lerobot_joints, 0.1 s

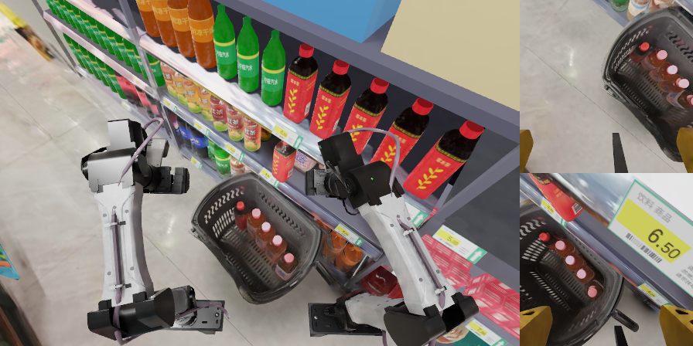R joints 23 76 90 -75 13 18, 288 -149 791, 53 -2 -85, 2 -100 3, 71. L joints 14 77 97 -85 6 12, 269 280 806, 44 1 -90, 2 -100 -1, 94. Camera -95 28 1405, 55 0 -83, 2 -100 1
{"right_j1.pos": 22.9, "right_j2.pos": 75.9, "right_j3.pos": 89.8, "right_j4.pos": -74.6, "right_j5.pos": 13.1, "right_j6.pos": 18.2, "right_grip.pos": 75, "left_j1.pos": 13.6, "left_j2.pos": 76.7, "left_j3.pos": 97.0, "left_j4.pos": -84.5, "left_j5.pos": 5.7, "left_j6.pos": 11.7, "left_grip.pos": 100}

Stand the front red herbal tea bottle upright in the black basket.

{"right_j1.pos": 37.0, "right_j2.pos": 75.5, "right_j3.pos": 78.0, "right_j4.pos": -59.2, "right_j5.pos": 34.4, "right_j6.pos": 36.0, "right_grip.pos": 74, "left_j1.pos": 13.6, "left_j2.pos": 76.7, "left_j3.pos": 97.0, "left_j4.pos": -84.5, "left_j5.pos": 5.7, "left_j6.pos": 11.7, "left_grip.pos": 100}
